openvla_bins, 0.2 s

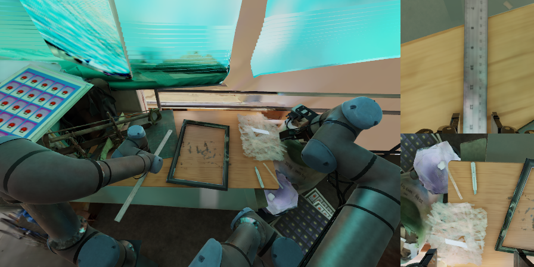R 370 20 706, -1 22 98, -100 0 -1, 87. L -313 193 1063, -3 65 76, -95 -26 18, 40. Camera 959, 2 -65 -76

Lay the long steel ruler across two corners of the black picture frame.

128 128 128 128 128 128 255 128 129 129 128 128 128 117
